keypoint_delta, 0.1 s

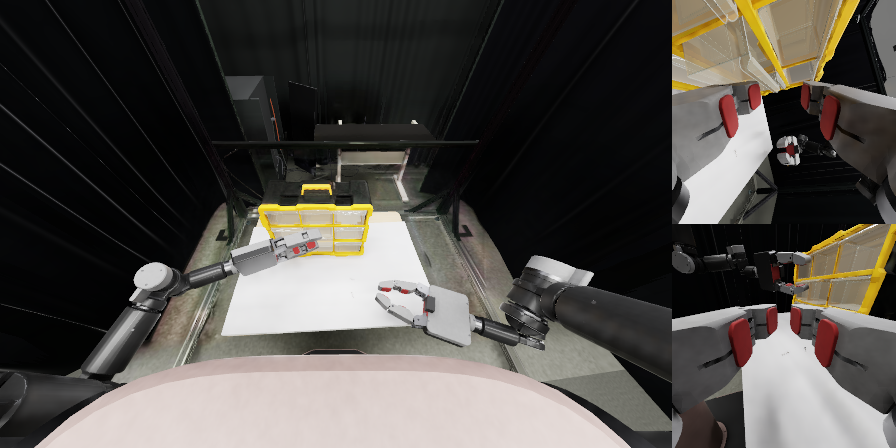R 144 618 244, -93 4 36, 36 0 93, 25. L -64 534 400, 89 8 45, 21 -95 -24, 62. Base. Camera 750, 0 75 66, 100 0 0

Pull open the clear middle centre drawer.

R500500500501500505498500496 L500501488499505501501496498 B500500500
